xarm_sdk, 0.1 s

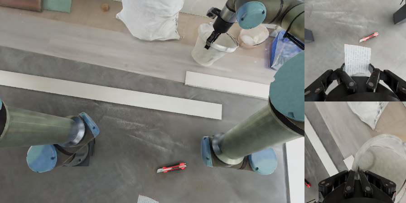R 556 -303 234, -13 12 -98, 73 -66 -18, 5. L -238 27 251, 0 0 -100, -21 -98 0, 80. Camera 79 1 884, 24 0 -97, 1 -100 0
right.set_servo_cartesian([556.5, -302.6, 234.4, -169.8, -0.1, 48.1])
right.set_gripper_position(52)
left.set_servo_cartesian([-237.6, 27.2, 251.3, 179.8, -0.1, -11.9])
left.set_gripper_position(774)

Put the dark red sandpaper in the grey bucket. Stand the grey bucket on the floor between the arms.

right.set_servo_cartesian([553.3, -296.7, 235.3, -170.1, -0.2, 49.1])
right.set_gripper_position(0)
left.set_servo_cartesian([-237.8, 26.6, 252.1, 179.9, -0.1, -12.0])
left.set_gripper_position(636)
